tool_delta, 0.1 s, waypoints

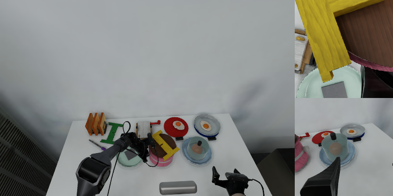R 364 811 291, 5 36 93, 99 9 -9, 100. L -23 884 414, 37 93 7, 28 -4 -96, 10. Camera 959, -2 71 70, 100 2 0

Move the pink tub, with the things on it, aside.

L513494485504506501490
